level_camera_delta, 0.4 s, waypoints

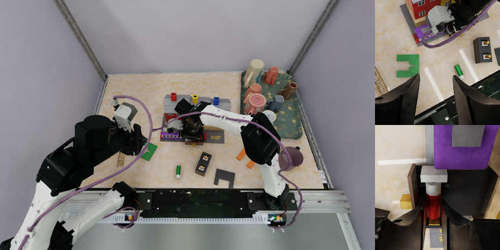R 2 828 398, -26 97 3, 6 -2 100, 18. L -180 560 276, 43 56 71, 88 -10 -46, 42. Camera 863, -3 87 50, 100 3 0

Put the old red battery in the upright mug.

R506413494500504502482 L494570433462492492501
